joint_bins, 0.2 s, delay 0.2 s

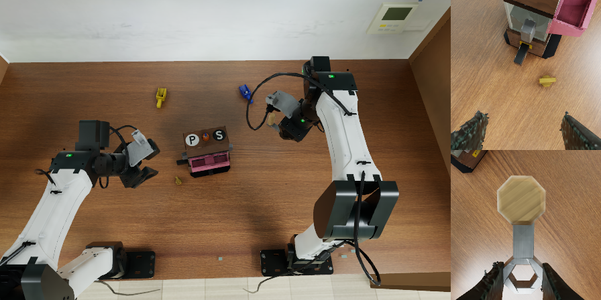R joints -2 95 90 -77 -12 -52, 326 -223 203, 13 20 -97, 78 -63 -2, 28. L joints -2 68 47 -47 30 51, 254 161 149, 32 -51 -80, -84 -54 0, 57. Camera -46 -36 878, 43 -2 -90, -2 -100 2

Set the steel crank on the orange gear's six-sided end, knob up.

148 131 134 127 130 137 0 126 127 124 133 126 124 154
